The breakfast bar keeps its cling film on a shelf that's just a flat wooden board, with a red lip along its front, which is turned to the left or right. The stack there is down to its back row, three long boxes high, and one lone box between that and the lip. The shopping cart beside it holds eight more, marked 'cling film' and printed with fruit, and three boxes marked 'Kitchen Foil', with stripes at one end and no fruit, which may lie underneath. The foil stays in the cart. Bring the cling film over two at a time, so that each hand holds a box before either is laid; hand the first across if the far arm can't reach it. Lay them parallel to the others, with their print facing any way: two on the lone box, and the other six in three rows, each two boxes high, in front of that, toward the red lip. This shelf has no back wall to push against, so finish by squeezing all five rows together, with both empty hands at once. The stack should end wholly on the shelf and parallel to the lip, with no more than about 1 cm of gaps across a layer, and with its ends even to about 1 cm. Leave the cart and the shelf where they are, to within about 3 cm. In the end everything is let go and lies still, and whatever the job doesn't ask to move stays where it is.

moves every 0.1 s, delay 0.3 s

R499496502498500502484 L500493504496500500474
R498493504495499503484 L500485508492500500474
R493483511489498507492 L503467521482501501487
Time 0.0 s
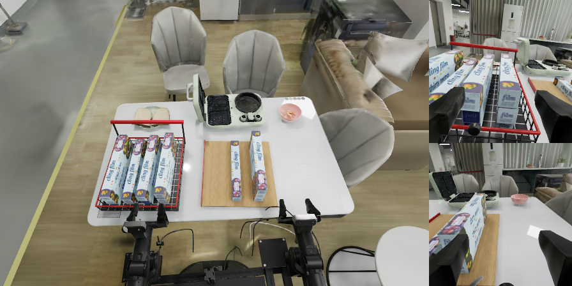C555 R575718333496510599600499504084 L430716329500505600600494501084

R489469516485497510500 L506452533475502501500
R483457525484496513500 L507449550470503501500
R479456530483495514500 L508454561469503501500
R476463536482496513500 L510470570468504501500
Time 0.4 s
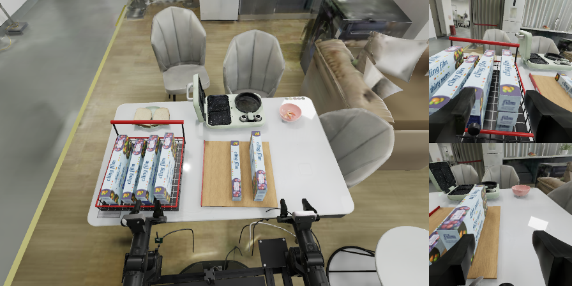C555 R574719334495522597600502505069 L430710333499519598600495502059

R475468539481496513500 L511482574469503501500
R474475541482497511500 L512498575469502501500
R473479541483497510500 L513509573470501501500
R470485540484497509500 L513520567472501502500
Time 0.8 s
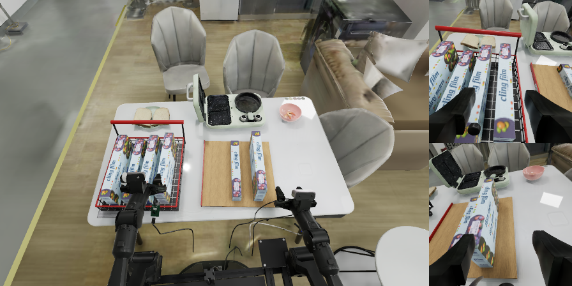C555 R567710343486543589598518507069 L432696353501552585600497500059

R470488539484497508500 L514527562474501502500
R472490533487498507500 L512527548478501501500
R476491527490498506500 L511524535482501501500
R484488517495499505500 L508509516489500500500
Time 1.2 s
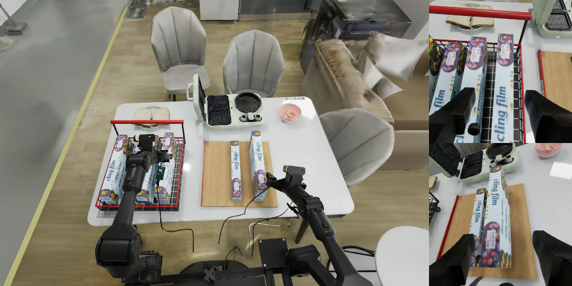C555 R558708357479562576596528504069 L434703381501579561600499499059

R490486509499499503500 L507495502494500500500
R494483503502499502500 L505483493
R496481500503499502500 L504477489
R497481500503499502500 L503477487
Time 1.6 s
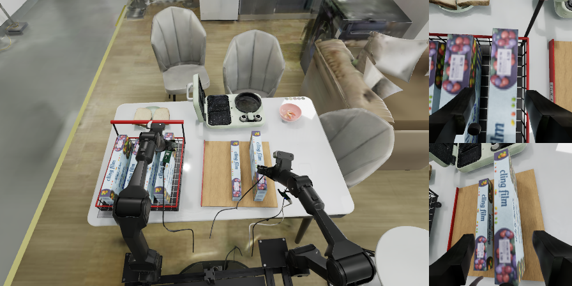C555 R552711365475571565595532500069 L436717396501590543600500498059

R497481499503499502500 L503477487
R498481499504499501500 L503478487
R499484499504499500500 L502478489
R499488499 L501482492
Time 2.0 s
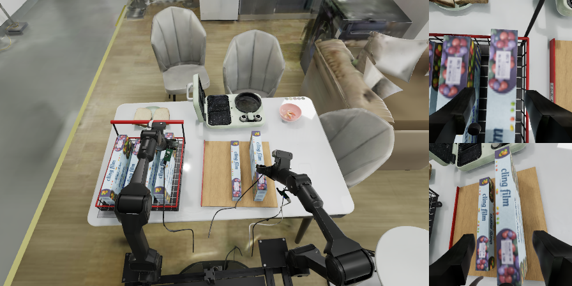C555 R551711366474572565594534500069 L436718397501591542600500498059

R500493499 L501489496
R500497499 L500497498
hold
hold
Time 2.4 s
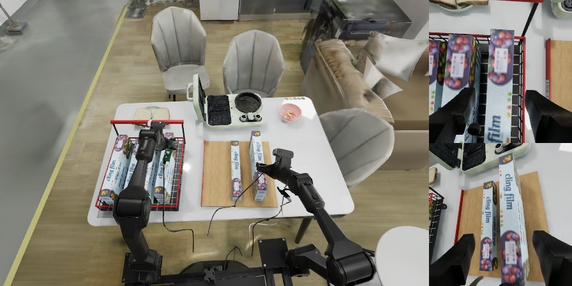C555 R550708366473570566594535501069 L437713394501590543600500499059

hold
hold
L500507500498500500500
L500513500496500500500
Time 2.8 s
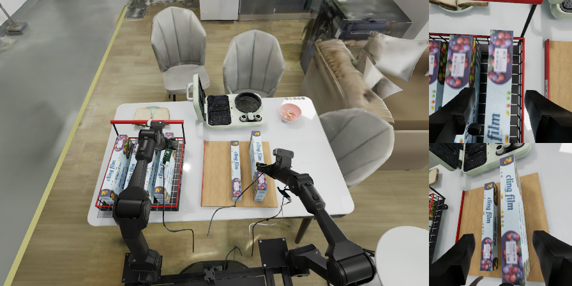C555 R550707366473570567594535502069 L437712394501590543600500499059

L501524499493501500500
L502536499490501500500
L502541499490501500500
L502541499492501500500
L502532500495501500500
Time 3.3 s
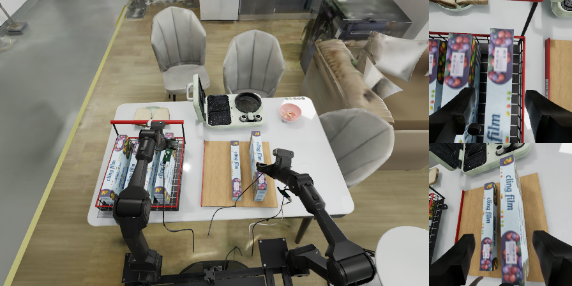C555 R550707366473570567594534502069 L437714394501591541600500499059

L503523501
L503516501499501499463
L503512501499501499463
L502508501499501499477
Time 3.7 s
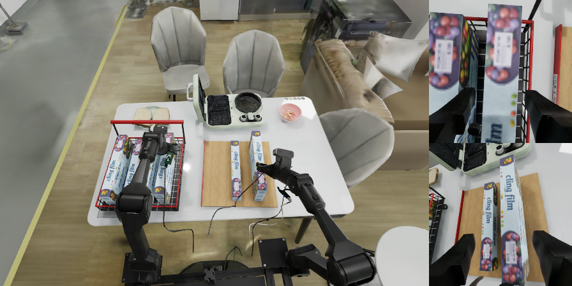C555 R550707366473570567594534502069 L437724393501594534600500499059

L502506501499501499486
L502504500499501499486
L502501500499501499486
R494500503500500502500 L502490500501501499490
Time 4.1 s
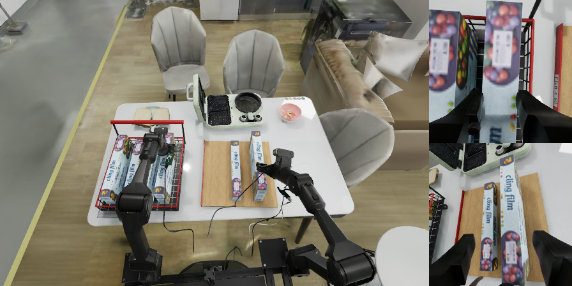C555 R550707366473570567594534502069 L437725393501594535600500499037

R489499505500499504500 L503478500502501499490
R470498512499499509500 L515469502504501493490
R452497519498498513500 L528461504507501488490
R433496522497498519500 L552467507505501477490
R423496522497498522500 L571475509502502469490
R418497517496498523500 L584486511498503463490
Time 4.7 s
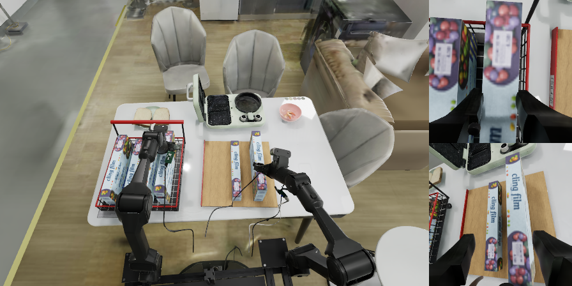C555 R545707367469569566592538503069 L439721394503593536600497498037

R416497513495498523500 L590497512495503460490
R425496508495499520500 L589504512493503460490
R435495505495500518500 L587503513494503460490
R458493503498500513500 L569498512496502467490
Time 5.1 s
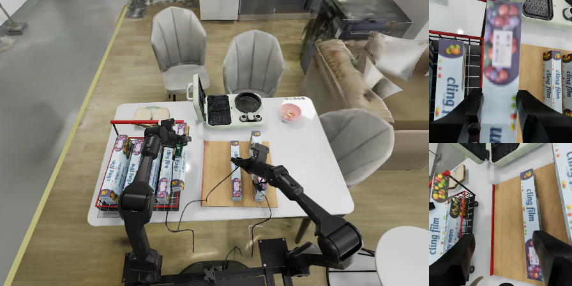C555 R520709372453565560582557503069 L459714398531587539595468496037

R475490502500501509500 L554492510498501474490
R489488502501501506500 L533487506500501483490
R495486503502501504500 L520483504501500488490
R498487503503500503500 L512482502502500491490
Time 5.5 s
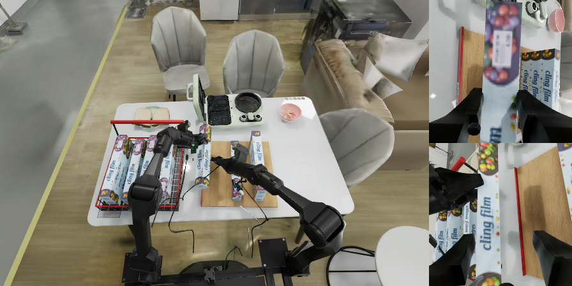C555 R500712372443561555573568499069 L483720402559574532578438499037

R498487502503500502500 L510482501502500492490
R498487502503500502500 L510483500502500492490
R499487502503500502500 L510483500501500493490
R499490502503500502500 L508485500501500494490
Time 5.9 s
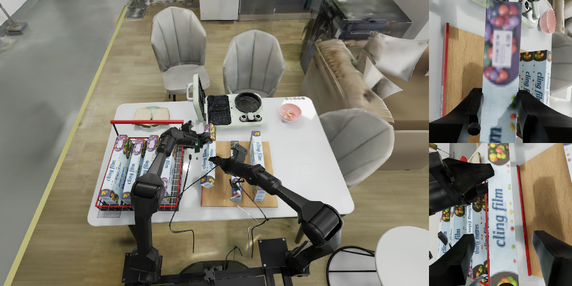C555 R499712372442561555571570498069 L487721403563571531575433500037

R500492501 L505488499501500496490
R500493500 L504493498500500497490
R500495500 L502495498
R500496500 L501497499
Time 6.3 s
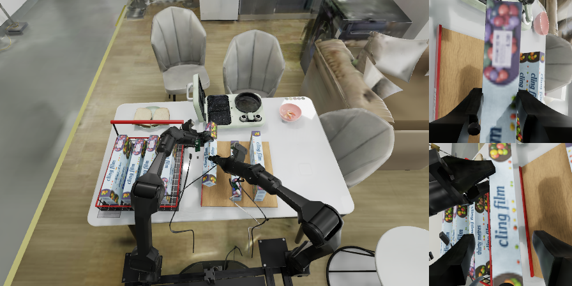C555 R498710373442559556570571498069 L488718404566567533572430499037

L500498499
hold
hold
hold
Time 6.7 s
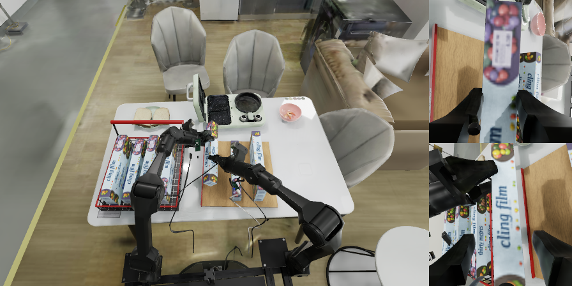C555 R498709373441558556570571499069 L489717404568566533570429499037

hold
hold
R498504503
R496508506
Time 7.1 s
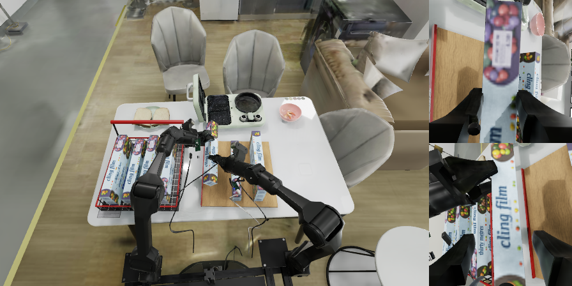C555 R498709373441558556570571499069 L489717404568566533570429499037

R492515513499500499500
R488524519
R487526520
R487524519
R491516513499500500460
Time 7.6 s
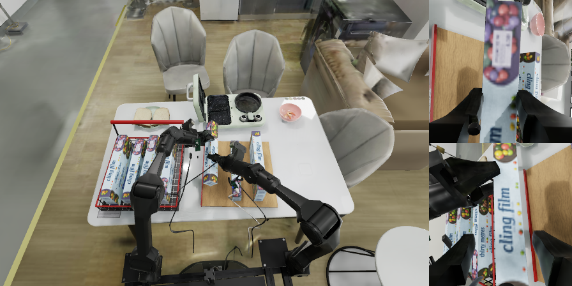C555 R496710375441557557570572500069 L489717404568566533570429499037

R495510509499500500460
R498504504500500500469
R499499503500501500482 L502500498
R500499503500501500482 L503500498
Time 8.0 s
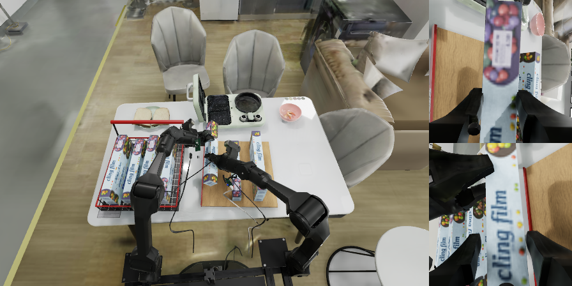C555 R492717380441559556570571499048 L489717404567566533570429499037

R500499503500501501482 L503500498
R500499503 L503500498500501500526
R500500503 L503501498500501500526
R500499503 L499500497500501500518
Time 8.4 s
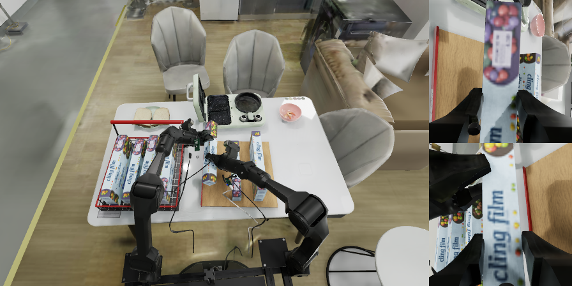C555 R492717380441559556570571499041 L488717404567566533570429499037

R501497502 L492500498
R507500501501500495490 L481494494500500502500
R514504500501500490490 L470487491500499503500
R531512496499500479490 L452487487503498509500
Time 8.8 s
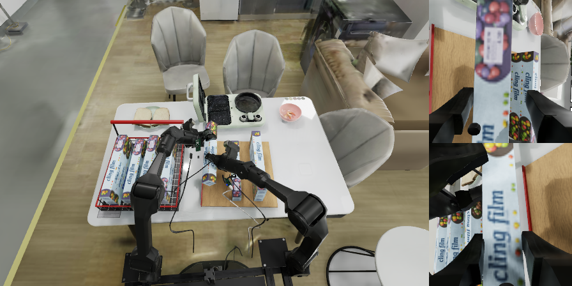C555 R492718381441559555570571499041 L490716403568566533570428498061

R545519492498501470490 L437491485506497515500
R557522492498502463490 L421503484509495523500
R563521494500502460490 L412513484511494528500
R556525495500502461490 L407519485512494531500
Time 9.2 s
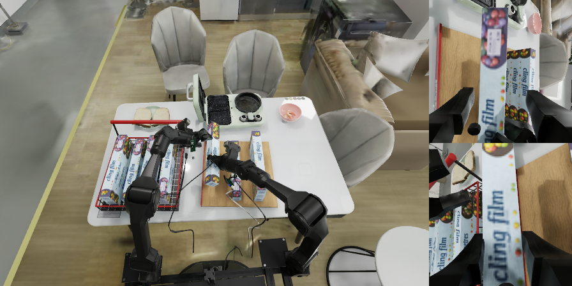C555 R497721380449567555579561499041 L483710398566567534572430497062

R550530495500502464490 L405520487514493533500
R535530494499502471490 L404519488514493534500
R527532494498502476490 L403518488514493534500
R520524495498502483490 L409517490512494532500
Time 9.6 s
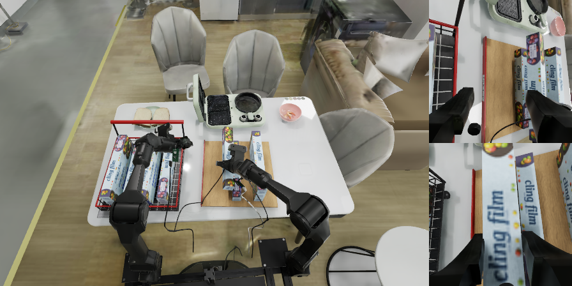C555 R514728379479580555597526499041 L459708389546577545587452494062

R517515496498502488490 L414517491511494530500
R516509496499502491490 L435516497507496523500
R516506496499503492490 L452514501504497517500
R516506496499503492490 L469513505501498511500
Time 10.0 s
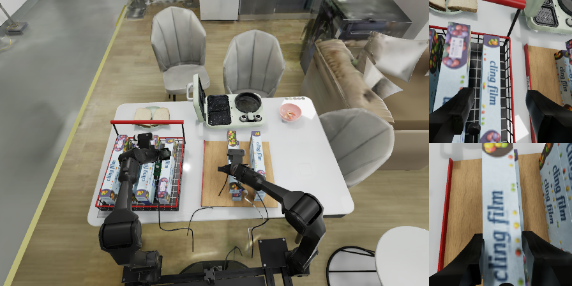C555 R518734379493583556600509500041 L433710382519579558598481494062

R515506496499503492490 L477513506500498509500
R513506497498502493490 L480513507500498507500
R509504498499501495490 L481513507499498507500
R505503498 L481513507499498507500
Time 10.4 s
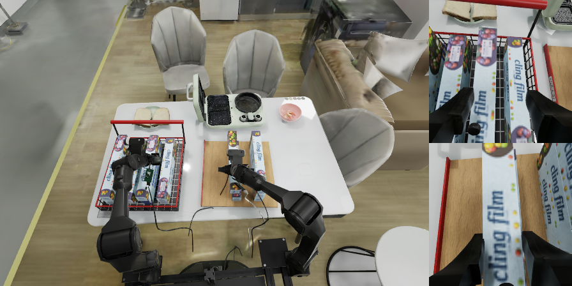C555 R519735379495583556600506500041 L423710379509578562600493495062

R503502499 L481513507499498506500
L484512506499499505500
L490511505498499503500
L495508503
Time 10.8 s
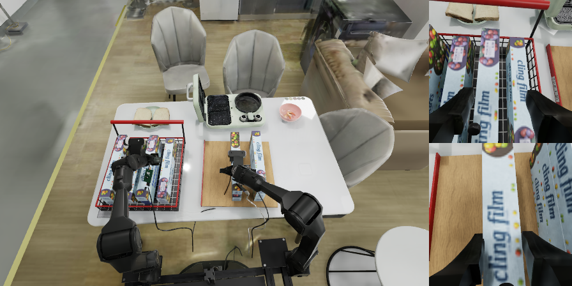C555 R521736378500583555600501499041 L422710379506577563600496496062

L498503501
hold
hold
hold
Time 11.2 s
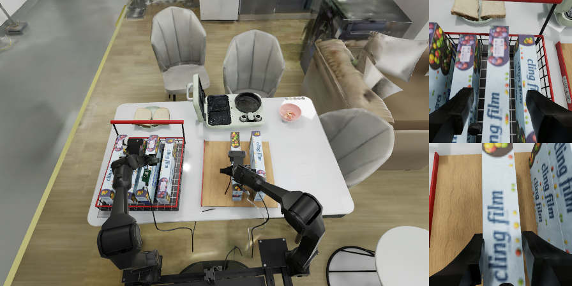C555 R522736378500583555600501499041 L418713381503579562600499496062

L501505500
R500500499499500500490 L500510501501500500500
L500522501502500500500
R501500499 L501531502
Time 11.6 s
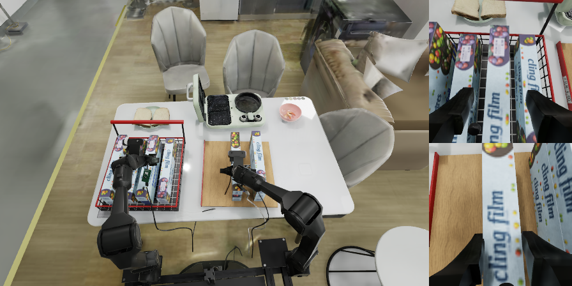C555 R522736378500583555600501499041 L418713381503579562600499497062

L501534502
R500500499499500500490 L501531502502501500500
L502522502
L502515502
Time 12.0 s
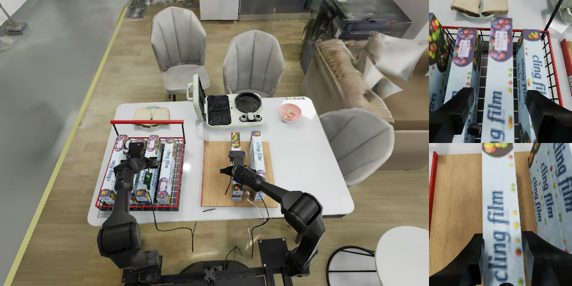C555 R522736378501583555600500498041 L418721381502578563600499498062

L502507501501500500460
L502504501500500500460
L502500500500501499474
L502499500500501499486
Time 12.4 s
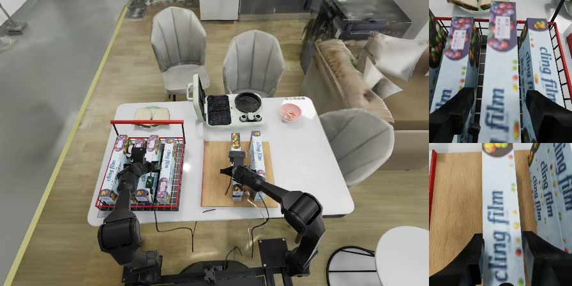C555 R522737377501584554600500498041 L417728381502577564600500497055

L502497500500501500486
L503494500500501500486
L504485500
L505476499
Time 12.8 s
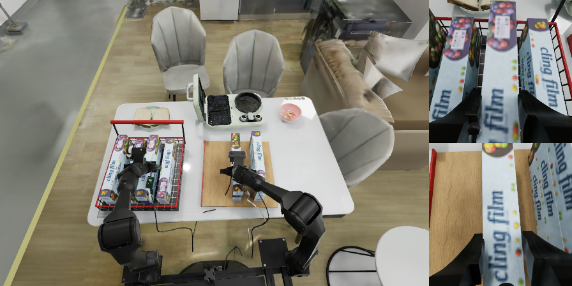C555 R522737377501584554600500498041 L417728381502577564600500497037

R500502500 L512472500
R500505500 L519470500
R500511500 L527474502503501499490
R500517500 L531480503503501499490
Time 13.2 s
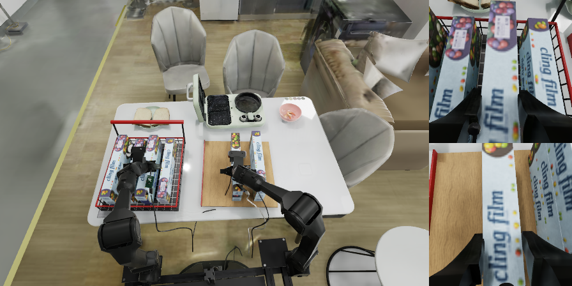C555 R522736377501584554600500498041 L418727381502578562600499498037

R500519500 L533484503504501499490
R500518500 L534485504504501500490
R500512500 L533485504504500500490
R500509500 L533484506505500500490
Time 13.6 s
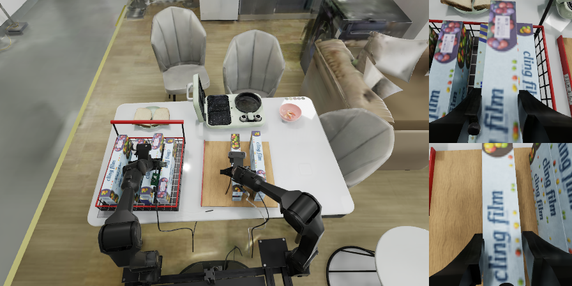C555 R522739377501584554600500498041 L425723381503579561600498498037

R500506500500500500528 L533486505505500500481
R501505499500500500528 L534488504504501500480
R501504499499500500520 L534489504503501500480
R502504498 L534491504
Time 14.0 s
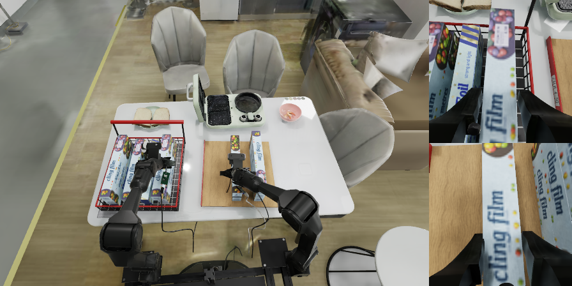C555 R522742377501584554600500498045 L436722382502579562600499498042

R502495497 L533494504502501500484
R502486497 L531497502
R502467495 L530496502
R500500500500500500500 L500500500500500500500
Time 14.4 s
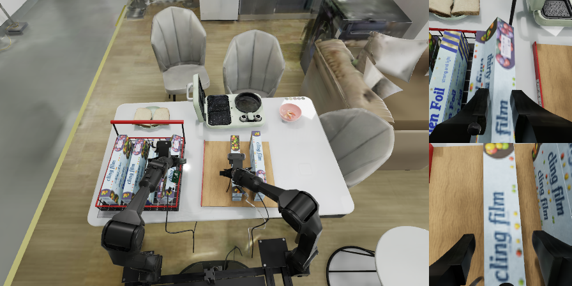C555 R521742378500584555600501499068 L447720383504577564600497498023

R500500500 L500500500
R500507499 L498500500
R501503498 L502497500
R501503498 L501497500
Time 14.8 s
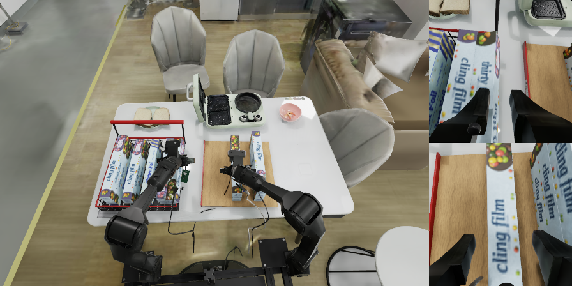C555 R521736378499583555600501499068 L454721384504577564600496498023

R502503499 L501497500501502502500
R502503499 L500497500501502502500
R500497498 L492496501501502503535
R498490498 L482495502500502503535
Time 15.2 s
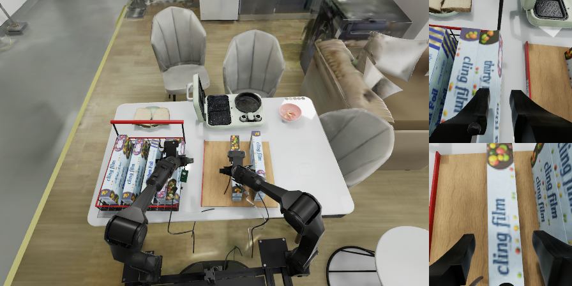C555 R521737378499583555600502499068 L453721384505577564600494500023

R489481503502501505500 L460492506498501503522
R480474508504501509500 L441489508497500502500
R461480516508500522500 L427485510497500503500
R446487523511500532500 L422485510496501503500
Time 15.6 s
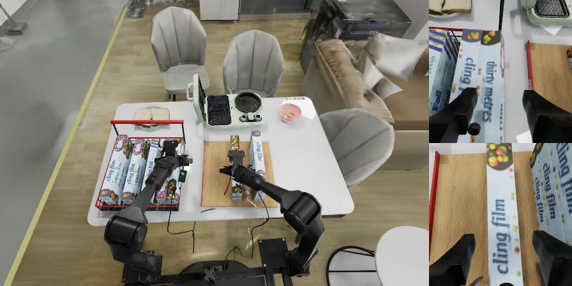C555 R521735378500584555600501499068 L450721384504578563600497498055

R434495523511499543492 L421486511496502502500
R429499521509497548492 L421487510495502502500
R430498510505494550500 L422486510495502501500
R433494502501492551500 L423485509495501501500
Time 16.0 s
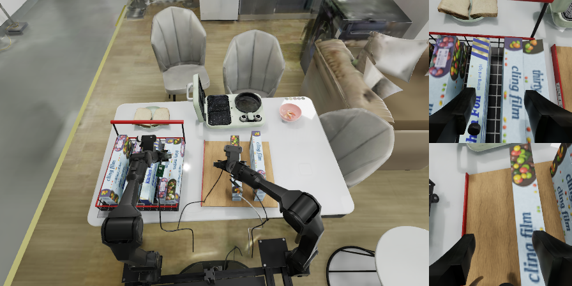C555 R509730383482577561597524499067 L426717388501580560600500499057

R439487491497490551500 L429485508495501500500
R444480486494490552500 L436485506496502499500
R450480484492490546500 L456487503497502498500
R454482483493490539500 L473489501499502498500
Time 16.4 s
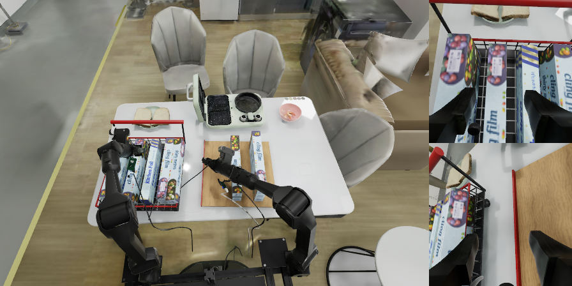C555 R488733386445557561574567504061 L397714391498584555600503499057

R461487488496493527500 L492490499500502497500
R467490494499496519500 L503490499501502497500
R475486498501498514500 L507489498501502497500
R483479501503500512500 L507489498502502497500
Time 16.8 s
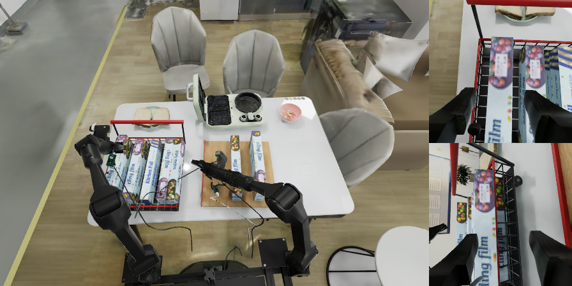C555 R473735381422536550542591499061 L379713393497586551600504500057

R489474502504500511500 L507489498502502497500
R491472502504500510500 L507489498502501497500
R492472501504500510500 L506490498502501498500
R493472501504500510500 L504492498
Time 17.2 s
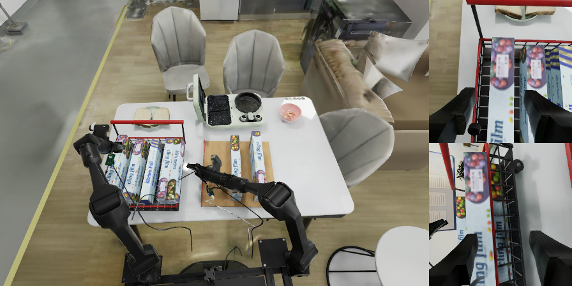C555 R468739379419534547537593497061 L379713393498586550600504498057

R493473501504500510500 L503492499
R493473501503500510500 L502494499
R494476500503500509500 L501497499
R496481500503500507500
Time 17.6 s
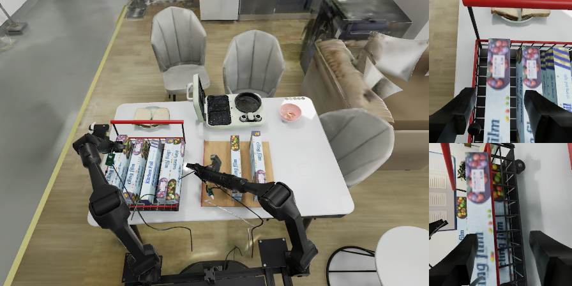C555 R467739380419533548537593497061 L380712393500586551600501498057

R498486500502500504500
R499492500
R500497500
hold
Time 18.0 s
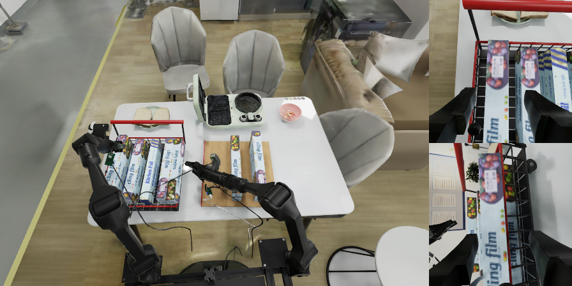C555 R465734380417527549530595499061 L381711393500586552600502497057

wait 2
R496501500
R492502500
R483503501500499500500
R478508502
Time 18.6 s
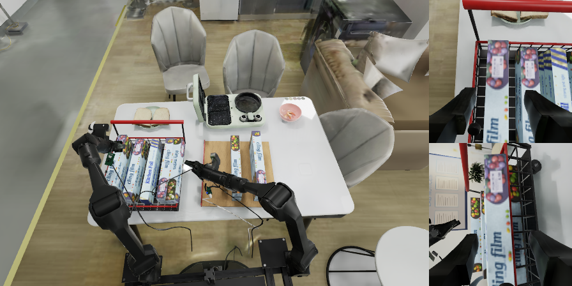C555 R465732380416525549529596500061 L381710393500586552600502497057

R479513502
R481514502
R487513502
R491511502
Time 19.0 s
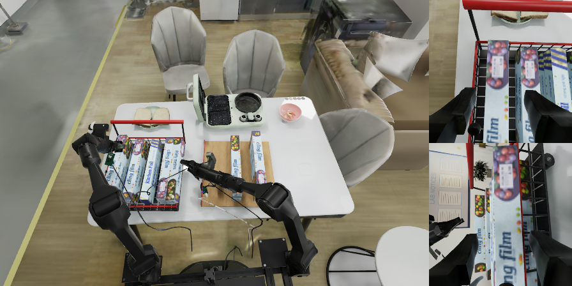C555 R459731380415523548527596502061 L381710393500586552600502497057

R496509502
R499507502
R500506501500501499462
R500506501500500499462
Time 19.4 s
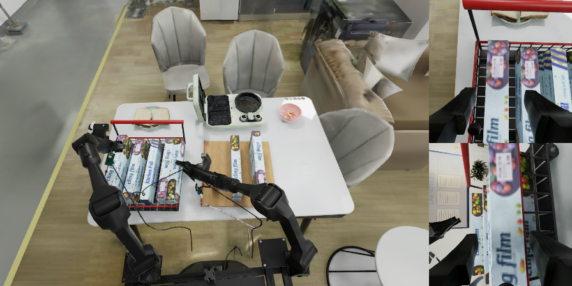C555 R455733380415524548527596501061 L381710393500586552600502497057

R500506501500500499477
R500503500500500499491
R500503500500500499491
R500502500500500499491
